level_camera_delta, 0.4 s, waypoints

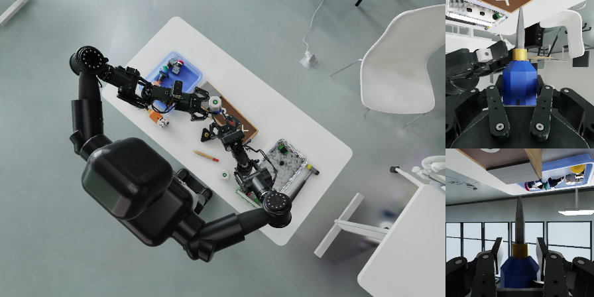R -17 1095 340, -39 31 87, -91 -1 -41, 42. L -29 1049 358, 94 34 -7, 8 1 100, 50. Camera 1316, 0 98 18, 100 0 0

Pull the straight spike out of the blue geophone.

R493501517500495500501 L500500500500500500458
